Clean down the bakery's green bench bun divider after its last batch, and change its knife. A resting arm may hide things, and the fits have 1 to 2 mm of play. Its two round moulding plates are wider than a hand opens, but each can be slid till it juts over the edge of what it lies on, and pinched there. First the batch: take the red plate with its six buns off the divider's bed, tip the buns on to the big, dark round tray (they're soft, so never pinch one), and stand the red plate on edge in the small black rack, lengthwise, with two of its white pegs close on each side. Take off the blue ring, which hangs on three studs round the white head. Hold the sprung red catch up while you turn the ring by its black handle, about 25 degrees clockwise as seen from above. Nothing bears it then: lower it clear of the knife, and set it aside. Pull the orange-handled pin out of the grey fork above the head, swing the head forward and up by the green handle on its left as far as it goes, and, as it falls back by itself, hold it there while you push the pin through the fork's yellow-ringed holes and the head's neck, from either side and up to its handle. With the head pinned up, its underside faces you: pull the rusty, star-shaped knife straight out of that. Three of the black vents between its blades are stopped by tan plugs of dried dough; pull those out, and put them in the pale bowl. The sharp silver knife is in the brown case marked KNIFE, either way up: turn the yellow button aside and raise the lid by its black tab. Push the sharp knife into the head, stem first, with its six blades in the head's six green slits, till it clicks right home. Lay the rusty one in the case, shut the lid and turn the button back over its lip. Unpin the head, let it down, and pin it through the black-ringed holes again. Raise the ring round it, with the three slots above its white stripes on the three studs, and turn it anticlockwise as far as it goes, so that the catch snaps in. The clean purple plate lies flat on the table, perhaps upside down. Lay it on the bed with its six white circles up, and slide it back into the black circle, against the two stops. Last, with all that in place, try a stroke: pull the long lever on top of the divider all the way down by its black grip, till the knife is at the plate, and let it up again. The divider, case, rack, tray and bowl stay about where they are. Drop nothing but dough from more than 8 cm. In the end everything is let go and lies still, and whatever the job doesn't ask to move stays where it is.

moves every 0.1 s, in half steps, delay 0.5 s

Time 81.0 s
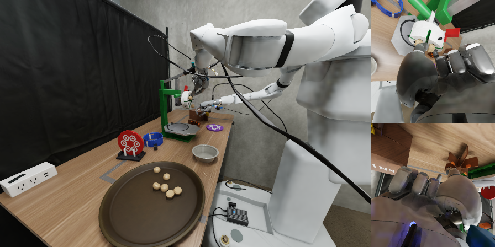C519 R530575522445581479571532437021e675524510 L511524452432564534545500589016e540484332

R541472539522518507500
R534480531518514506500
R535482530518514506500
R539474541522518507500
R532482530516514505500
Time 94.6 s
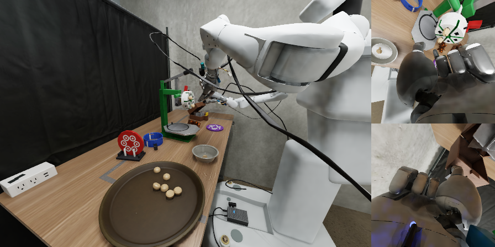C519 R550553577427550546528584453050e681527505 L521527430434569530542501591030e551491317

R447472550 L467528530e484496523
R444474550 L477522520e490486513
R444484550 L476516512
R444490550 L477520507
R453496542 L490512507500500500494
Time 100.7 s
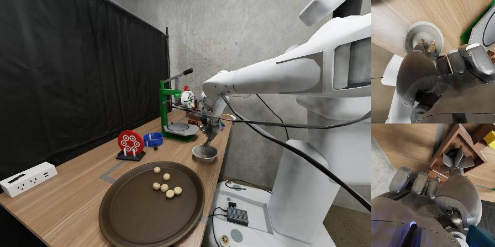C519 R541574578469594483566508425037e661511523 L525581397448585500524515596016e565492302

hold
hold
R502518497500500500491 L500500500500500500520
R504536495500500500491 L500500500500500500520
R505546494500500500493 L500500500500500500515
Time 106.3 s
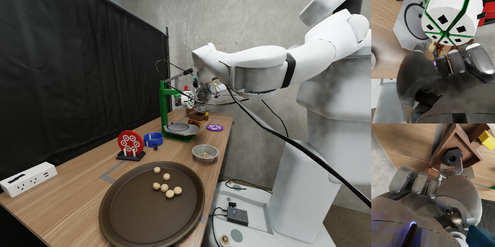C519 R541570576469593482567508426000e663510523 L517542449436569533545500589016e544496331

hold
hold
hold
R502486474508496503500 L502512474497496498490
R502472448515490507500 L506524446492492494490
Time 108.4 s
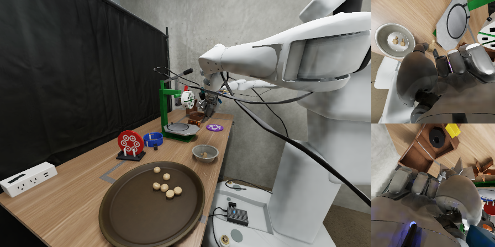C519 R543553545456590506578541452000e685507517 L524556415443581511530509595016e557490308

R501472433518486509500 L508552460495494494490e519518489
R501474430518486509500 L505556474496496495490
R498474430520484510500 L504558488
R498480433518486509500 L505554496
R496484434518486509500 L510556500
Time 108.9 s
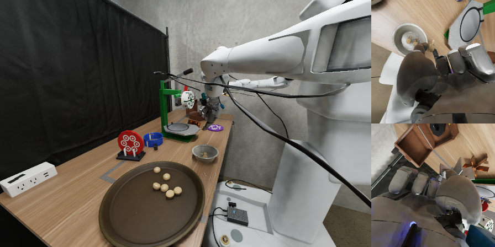C519 R543547533450586512579551466000e689506515 L525562405446584504526512596016e561488304

R493482427520484510500 L506558502
R494484432517484508500 L509554502e507540510
R494488432517484508500 L509530502e507532508
R490486431521484511500 L506510502
R492490435518486509500
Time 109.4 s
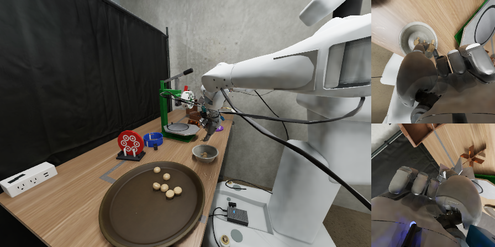C519 R543540517441578520577562486000e692505514 L525575400447585501525514596016e564492303

R490488434517484508500
R488484430520484510500
R490486437518484509500
R490490437518484509500
R488484433521484511500e480522500
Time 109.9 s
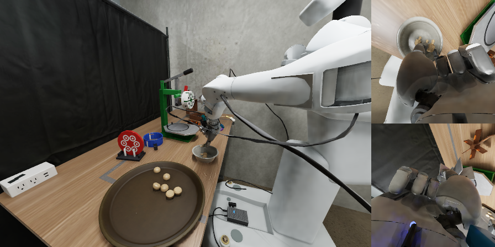C519 R541536501431568525572569508000e691504515 L525583400448585501525514596016e566498304

R489486436517486511500e484528495 Le505516504
R488486437515486509500 Le505518504
R488484433520484510500
R490484437518486509500
R489486436518486509500
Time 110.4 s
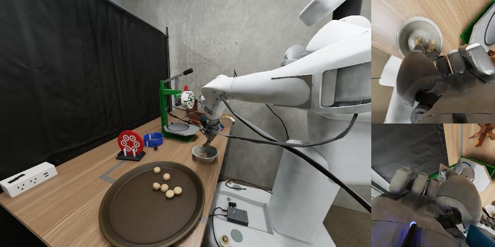C519 R538532486423557527563571530000e686504518 L525583400448585501525514596016e566498304

R487484432520484510500
R489484439517484508500
R488482440518486509500
R487480435521484511500e470534490 Le503512502
R488482437517486511500 Le505514504
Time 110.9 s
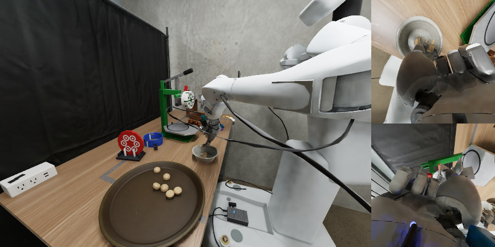C519 R536529471415546526553569550000e680509518 L526583400448586502525513596016e566500304

R476484459511488509500
R467488474510490507500
R463490486509494505500
R476494492505498504500
R480494503
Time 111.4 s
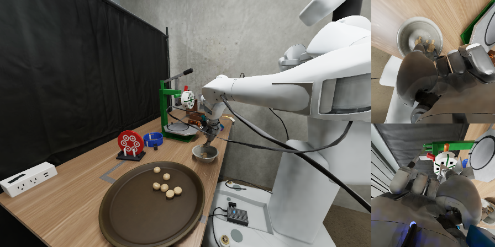C519 R533526455409535521539562568000e674515517 L526583400448585501525514596016e567501304

R482500507
R481500508
R484500508
R484502508
R484500508
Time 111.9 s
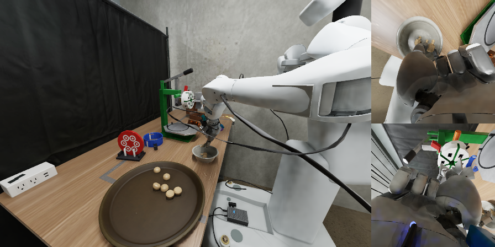C519 R527523450406530518532558574000e666520516 L526583400448586501525513596016e567502305

R485500506
R490500503
R496500499 Le502510504
Le502510504
hold
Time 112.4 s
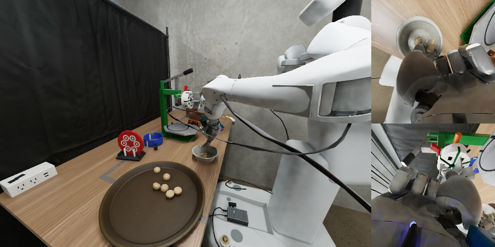C519 R523524452406529518532558574000e664522516 L526583400448586501525513596016e567502305

hold
hold
hold
hold
hold
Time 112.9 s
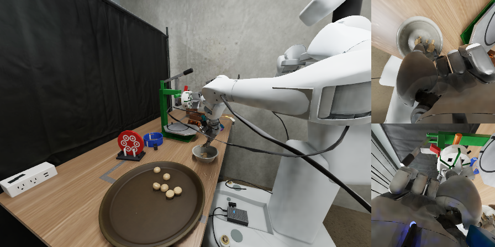C519 R522524452406529518533558574000e663522516 L526583400448586501525514596016e568503305

R495500504501498498500
R491500508
R486498512
R486500512
R485500509
R487500507
R487500507
R487502507
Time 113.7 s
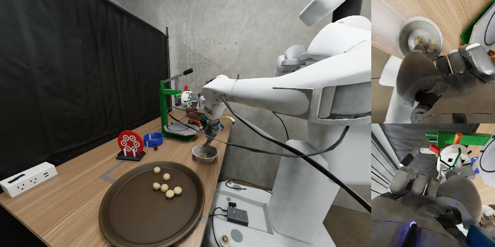C519 R520524453406530517532558575000e662522516 L526583400448586501525514596016e568503305

R485502509
R484502511
R484500511
R485500509
R484502511
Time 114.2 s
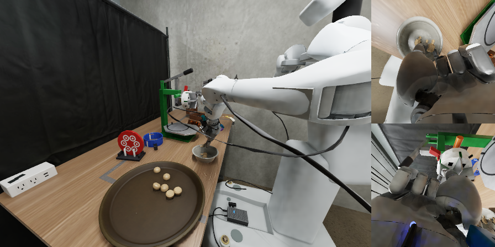C519 R517524455406530517532558575000e659522516 L526583400448586501525514596016e568503305

R484502511
R491502508
R500500500500500500500
R500500500
hold
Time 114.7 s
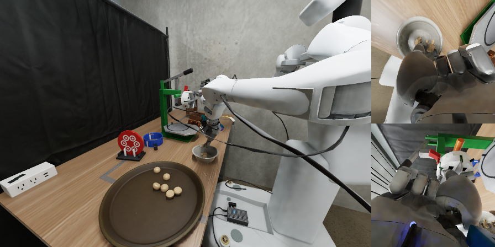C519 R514524456406530517532558575000e657523516 L526583400448586501525514596016e568503305

hold
R499500502500500500525 L500500500498500499519
R499500502500500500525 L500500500498500499519
R499500502500500500516 L499498502500500500517
hold
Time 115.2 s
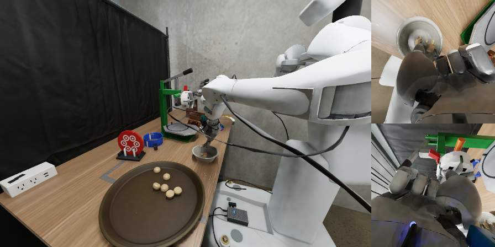C519 R513524456406530516531558575000e656523516 L526583400448586501525514596016e568503305

hold
hold
hold
hold
hold
R514500495 L499470502
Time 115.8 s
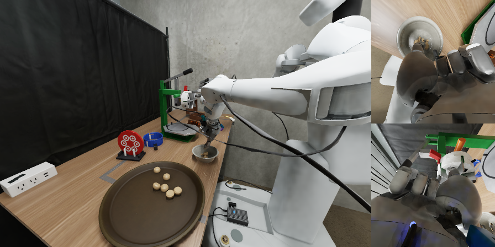C519 R513523456406529516531558575023e656523516 L526583400449586501525514596030e567504305

R527496491 L499440502501498498500
R538496487 L489422501
R526498490 L486448499
R532504502495504496500 L478450506504490495500
R543506513489506494500 L474442510508480486500
R543508510489506494500 L464446510509480489500
R531520529482510491500 L462448513510480487500
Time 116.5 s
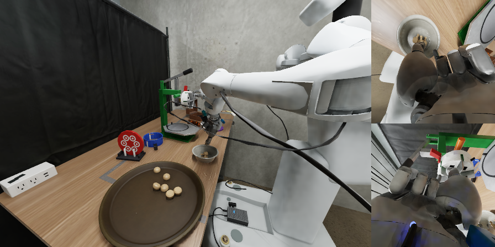C519 R516523455406529516531558575023e659522516 L527576401451587501524513596030e566501305

R525528550474514488500 L463444519512476481500
R517524541483510489500 L467460513507482488500
R516526545483510489500 L467460513507482488500
R520528556476514489500 L470450520512476481500
R514524544483510492500 L470462512509482489500
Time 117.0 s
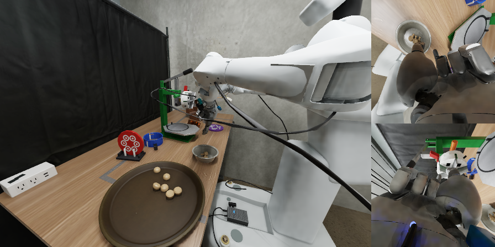C519 R525524458408535517537564567023e668519517 L522562403460592501512505599030e563497306

R515526542483510489500 L470466510507482488500
R518528555475514486500 L471458518510478480500
R515522542483512489500 L470468512507482488500
R514524541482510491500 L472472514508482486500
R518530552474514488500 L471462518511476479500
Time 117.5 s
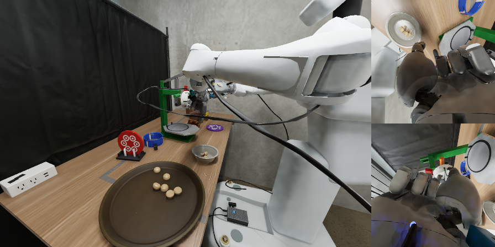C519 R529530469413546519549572550023e676516516 L515550407472596503495495600030e560495308

R516538565471518485500 L459456521513470477500
R514540561471518485500 L460460522513472477500
R509542557470518487500 L463464522513472477500
R506544555468518486500 L463464522513472477500
R501546551469518484500 L463464522513472477500
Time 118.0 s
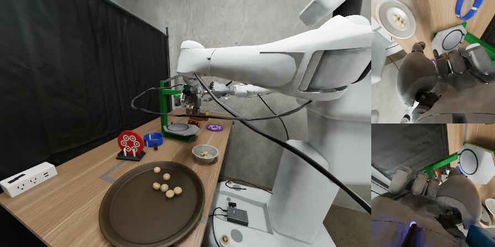C519 R532535479419557517559574532023e681514515 L510542411486599507478490597030e558494309

R496546548471516485500 L463462522513472477500
R493546542470516487500 L464462523513472477500
R490548543468516486500 L464462523514472478500e501514506
R489550537468516486500 L466460524514472478500e501514506
R488548539471516485500 L468462526514472475500
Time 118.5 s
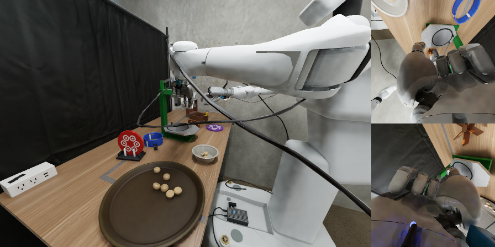C519 R534545493430570510571571501023e685516512 L501531417504598518452486587030e557493310

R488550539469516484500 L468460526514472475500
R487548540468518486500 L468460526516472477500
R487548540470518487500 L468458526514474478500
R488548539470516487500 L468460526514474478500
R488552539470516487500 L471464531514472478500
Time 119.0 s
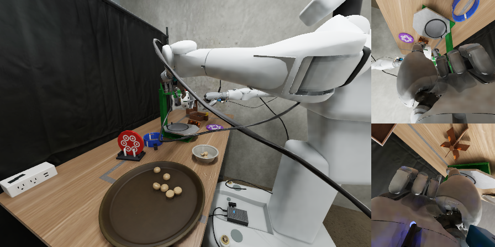C519 R532557504440580498577557472023e682521509 L492521422518593532429490570030e556495311

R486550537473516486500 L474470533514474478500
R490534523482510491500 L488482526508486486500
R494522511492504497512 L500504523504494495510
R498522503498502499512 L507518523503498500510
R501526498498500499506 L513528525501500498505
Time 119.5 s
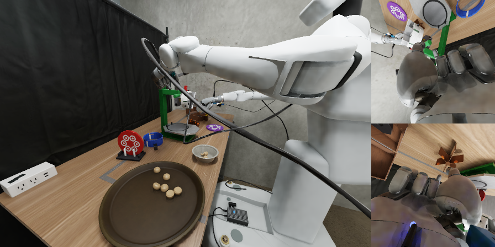C519 R530570513450585483577535447023e676527507 L483512428527583549412500548030e555496313

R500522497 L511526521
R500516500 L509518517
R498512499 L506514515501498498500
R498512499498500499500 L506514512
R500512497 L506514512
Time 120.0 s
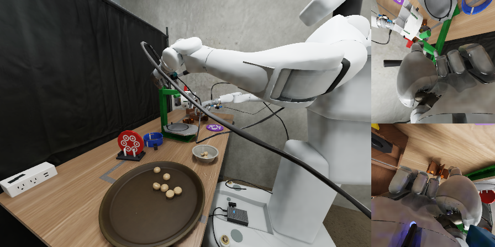C519 R528578518453585477575525439033e672530506 L481511434528578557408504539039e554499316

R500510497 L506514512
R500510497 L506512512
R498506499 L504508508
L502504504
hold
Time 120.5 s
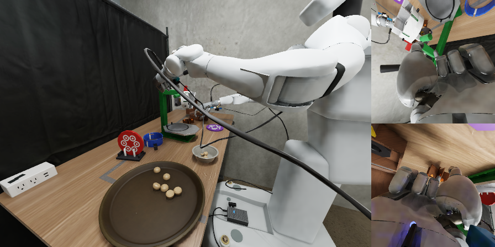C519 R528581518453585476575524438034e671531505 L482515438528577557408505538039e554501317

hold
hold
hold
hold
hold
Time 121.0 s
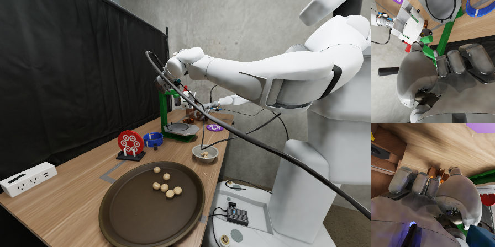C519 R528583518454585476575523438034e670531505 L483517439528577557408505539039e554502317

R491472511493508490500
R482444524487516480500
R467426530487518480500
R464436530487518480500
R466462527487518477500
R466474527487518477500
R468484528487518477500
R468488528487518477500
R466494527488516476500
R468498528487516477500
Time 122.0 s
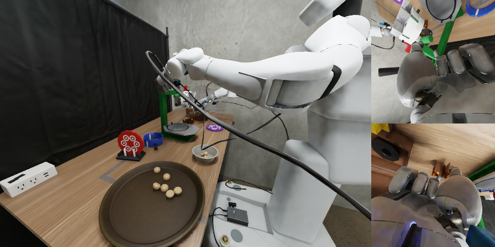C519 R525574524467590472568502427034e659530509 L483517439528577557408505539039e554502318

R478498519493510487500
R488508509496506495500
R496520502
R500524500
R502518501500500497500
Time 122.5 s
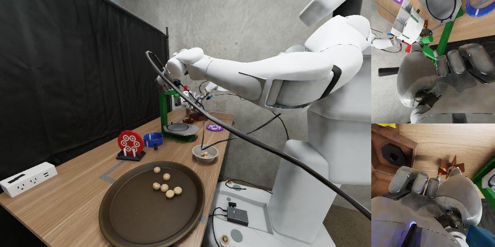C519 R517573531484592464552477418034e639526513 L483517439528577557408505539039e554502318

R501518498
R500518500500502497500
R499516502
R499512502
R500506500
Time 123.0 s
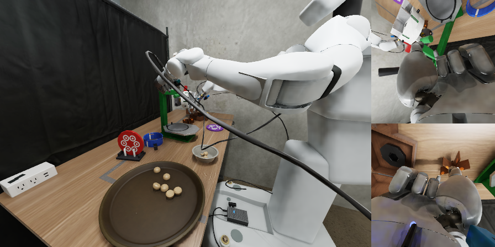C519 R516575533485592464550475417034e633524513 L483517439528577557408505539039e554502318

hold
hold
hold
R497522490498500499490
R493542482497498500490
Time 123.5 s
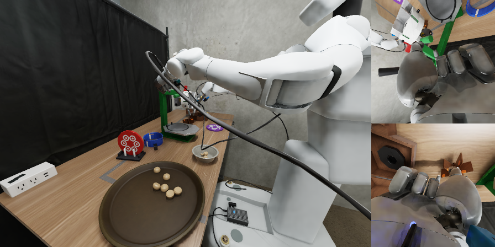C519 R515579533486592464549474416034e632525512 L483517439528577557408505539039e554502318

R496548479497498498492
R499544484
R500526490
R499514494
R500506500500500500479
R503504500500500500479
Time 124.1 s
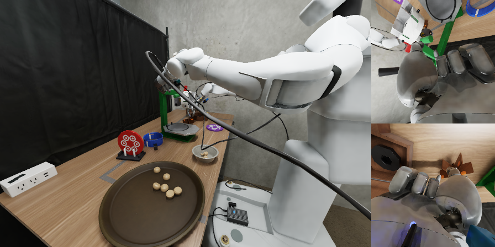C519 R514583531486592463549474417025e631526510 L483517439528577557408505539039e554502318

hold
R503504500
R503504500
R503502500
R503502500
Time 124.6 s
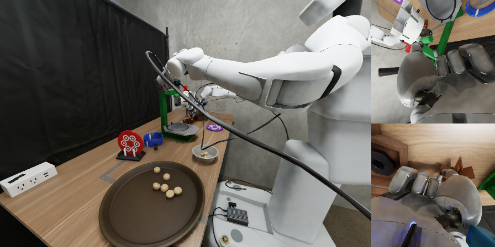C519 R514588529486592462549473417002e630528509 L483517439528577557408505539039e554502318

R503504500
R503484500
R503462500
R500446503
R495438506
R496460505
R496482505
R499496504
R500496503
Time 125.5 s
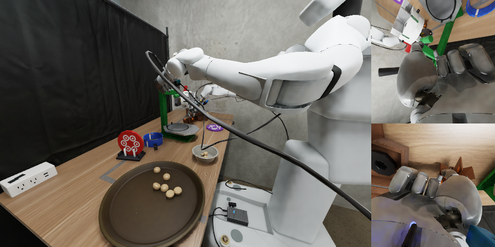C519 R515583529487592462549472417001e630527509 L483517439528577557408505539039e554502318

R500496503
R500496503
R500496503
R500496503
R500496503
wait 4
R515464527505498504500
R528428552507494508500
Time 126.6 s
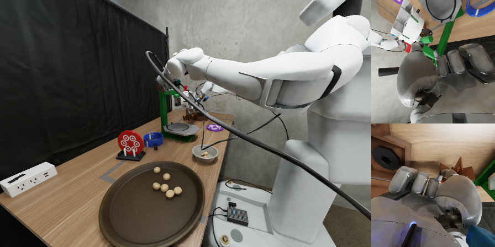C519 R514578529487592462549473417001e631525511 L483517439528577557408505539039e554502318

R537412574511494511500
R543418576511494511500
R548448565510492510500
R549472561510492510500
R550488559510494507500
R535496537505498504500
R536502538506496505500e545488507
